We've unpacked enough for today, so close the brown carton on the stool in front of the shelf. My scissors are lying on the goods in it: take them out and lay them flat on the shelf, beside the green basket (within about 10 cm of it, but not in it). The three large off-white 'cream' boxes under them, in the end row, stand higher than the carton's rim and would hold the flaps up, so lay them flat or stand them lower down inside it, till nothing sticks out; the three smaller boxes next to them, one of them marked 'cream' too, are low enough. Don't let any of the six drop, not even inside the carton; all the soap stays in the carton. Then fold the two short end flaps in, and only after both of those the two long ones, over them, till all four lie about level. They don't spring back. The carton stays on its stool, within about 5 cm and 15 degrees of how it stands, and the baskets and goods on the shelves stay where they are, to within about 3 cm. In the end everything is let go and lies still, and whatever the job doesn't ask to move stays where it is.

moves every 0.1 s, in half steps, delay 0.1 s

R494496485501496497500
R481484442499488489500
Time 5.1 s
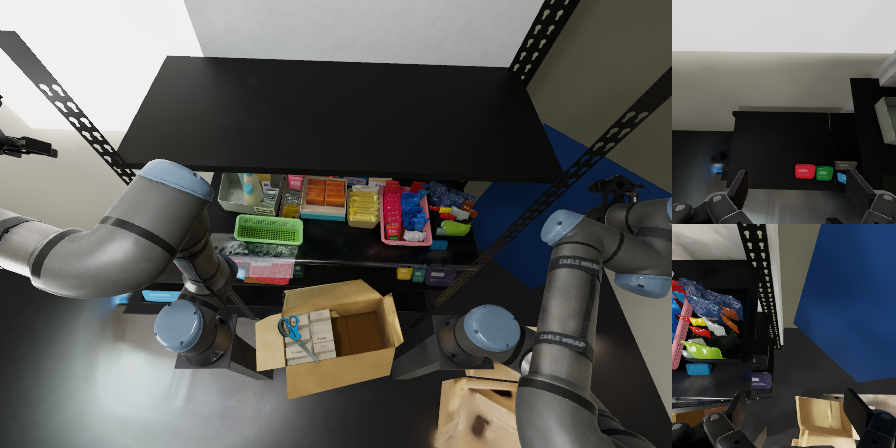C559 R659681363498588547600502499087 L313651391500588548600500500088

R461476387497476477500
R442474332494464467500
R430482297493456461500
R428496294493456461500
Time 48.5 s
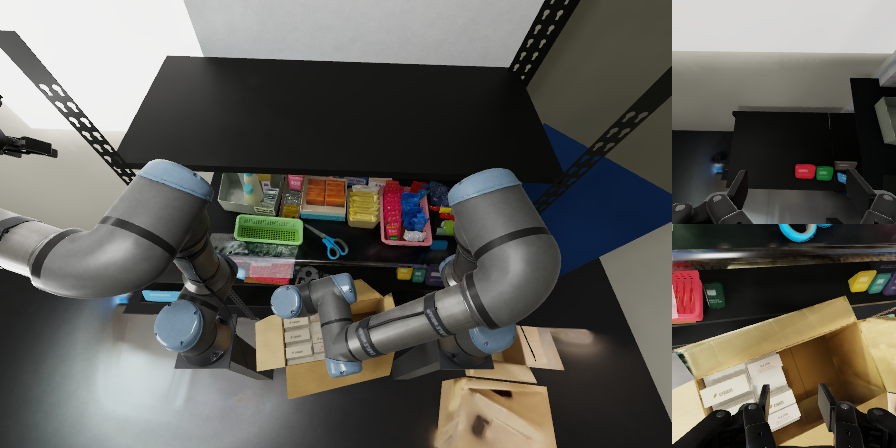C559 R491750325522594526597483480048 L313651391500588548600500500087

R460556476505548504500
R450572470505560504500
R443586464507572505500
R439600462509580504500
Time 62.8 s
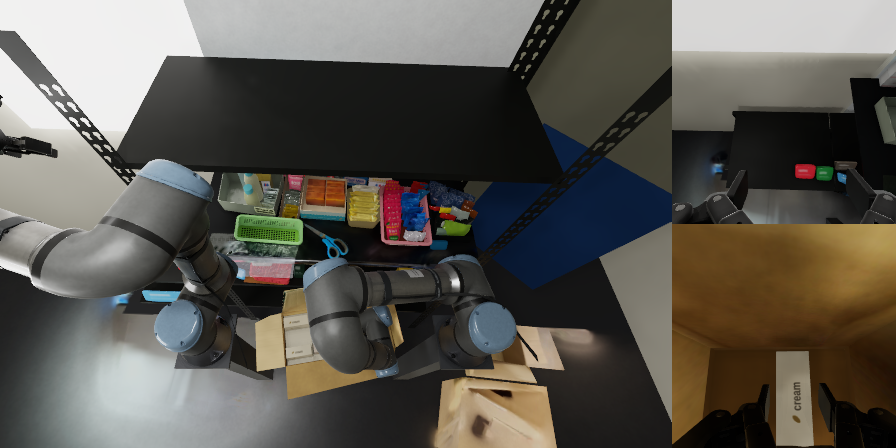C559 R543841317540591506516500401048 L313651391500588548600500500087

hold
R487494500
R451468501503500505500
R403428504508500511500
R353378507512500519500
R319330511515500524500
R352354510513500520500
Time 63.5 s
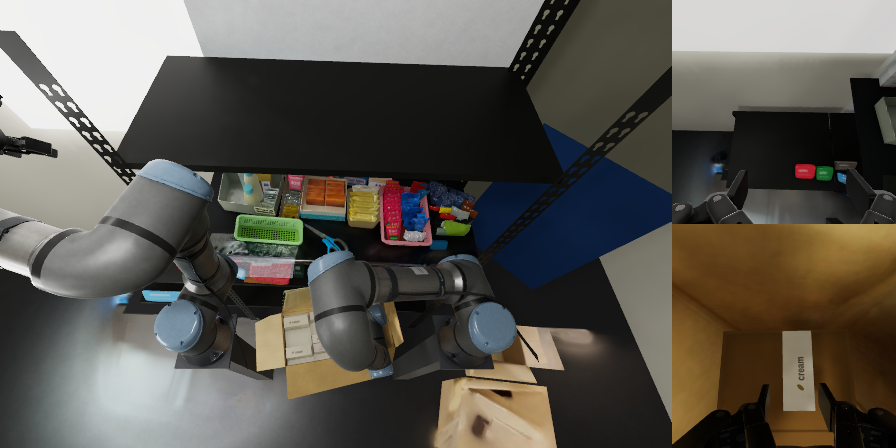C559 R530832318536593509516504401048 L313651391500588548600500500087

R350330515513500520500
R363318518513502520500
R375316520513502520500
R401340518511502517500
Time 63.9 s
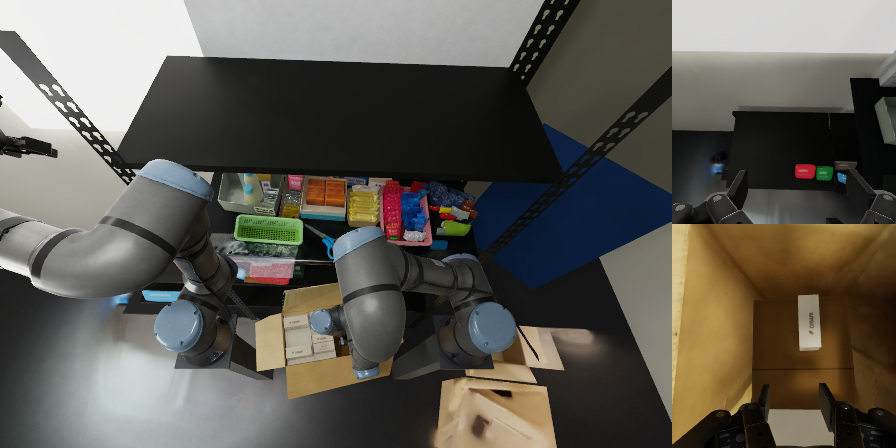C559 R510808320526595515515512402048 L313651391500588548600500500087

R434386512508502511500
R463430508506502508500
R481462503
R492482502
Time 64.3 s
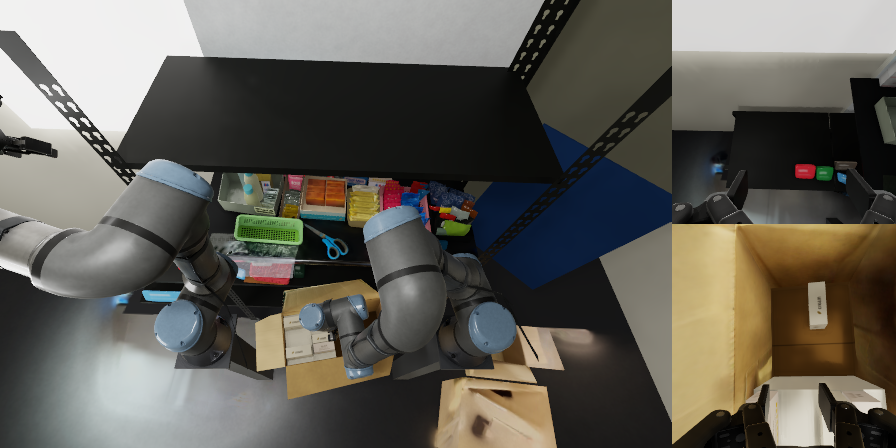C559 R504798321523596518513515402048 L313651391500588548600500500087

R496490500
R497496499
hold
hold
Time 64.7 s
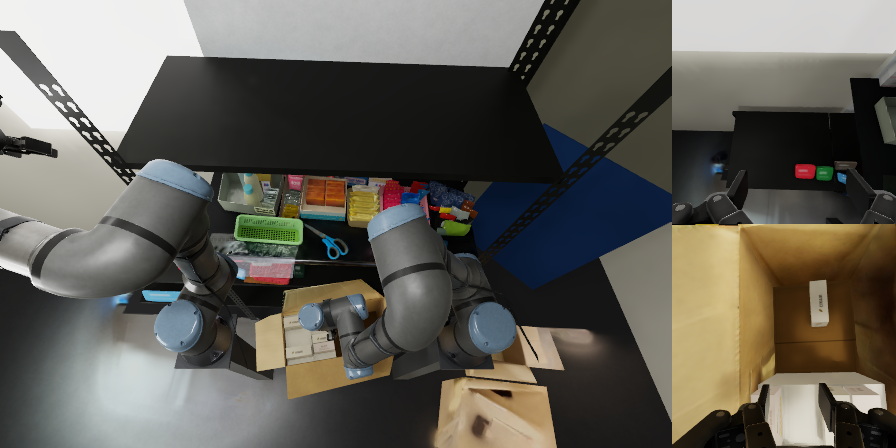C559 R504797321522596518513516402048 L313651391500588548600500500087

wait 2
R484502499
R441506499503498501500
R384508498507498501500
R331510496512496501500
R298508497514496502500
